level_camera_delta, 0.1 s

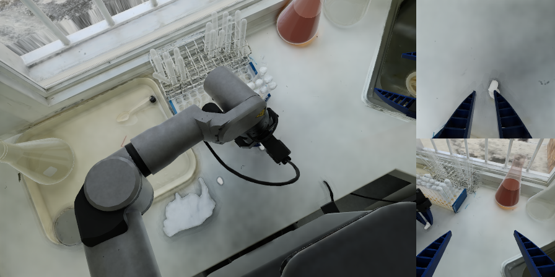R 401 516 237, -62 57 54, 66 0 75, 102. L 154 717 136, 37 92 -12, -72 20 -67, 28. Camera 751, 0 98 19, 100 0 0

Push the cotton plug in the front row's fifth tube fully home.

L494513495498500502501
